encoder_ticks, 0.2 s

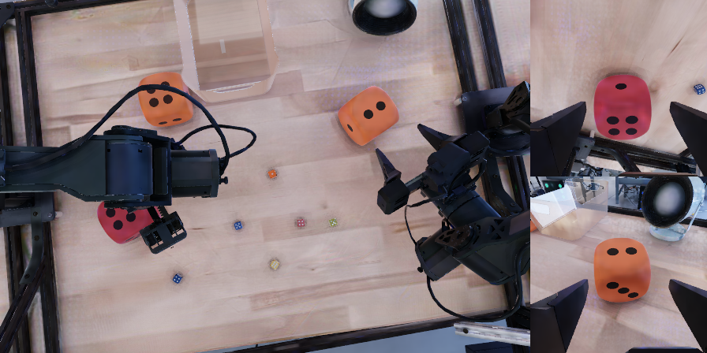R joints 47 105 48 -72 55 135, -21 -243 94, 83 34 -45, 38 -93 0, 80. L joints -4 104 77 -77 8 -26, -55 196 113, -11 24 -96, -93 -37 1, 80. Camera -97 -2 703, 9 0 -100, -14 -99 -1
2580,3243,2589,1233,2669,3582,80,2004,3226,2919,1170,2139,1753,80

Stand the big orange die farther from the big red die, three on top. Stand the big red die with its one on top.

2593,3303,2571,1226,2727,3651,80,2008,3283,2959,1122,2153,1762,80
